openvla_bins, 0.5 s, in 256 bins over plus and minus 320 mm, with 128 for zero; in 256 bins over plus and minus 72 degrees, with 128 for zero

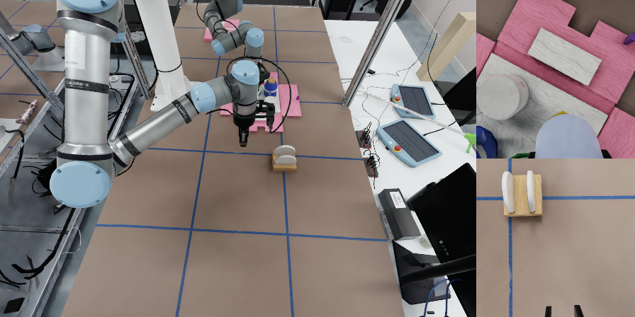R 20 -65 920, 0 56 83, -5 83 -56, 27. L 74 -363 1321, 0 57 82, -88 39 -27, 69. Camera 1004, 0 -56 -83

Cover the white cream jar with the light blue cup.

128 128 128 128 128 128 80 128 132 134 128 128 128 82
